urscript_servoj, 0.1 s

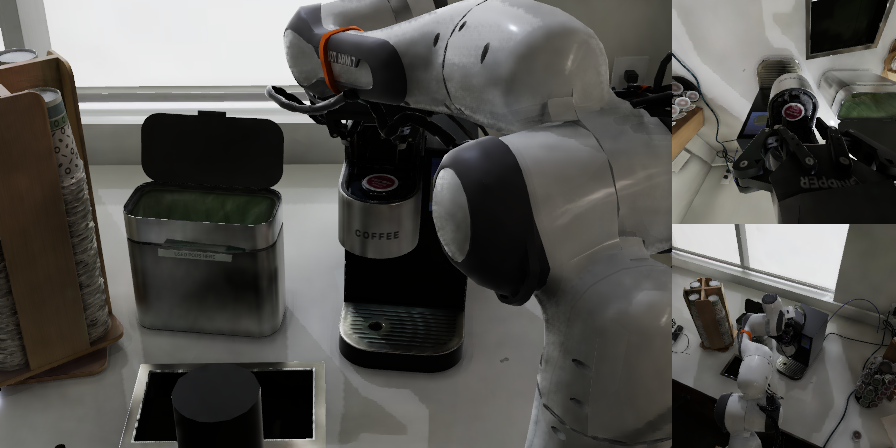R joints -4 1 12 -99 -9 118 28, 645 56 354, 29 -10 -95, 30 95 0, 55. Camera -452 274 902, 85 -13 -51, -15 -99 0
servoj([-0.0756, 0.0247, 0.2112, -1.7359, -0.1603, 2.0574, 0.4908])
rq_move(97)

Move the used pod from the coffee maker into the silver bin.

servoj([-0.0911, 0.0720, 0.2054, -1.7434, -0.1678, 2.1182, 0.4775])
rq_move(96)
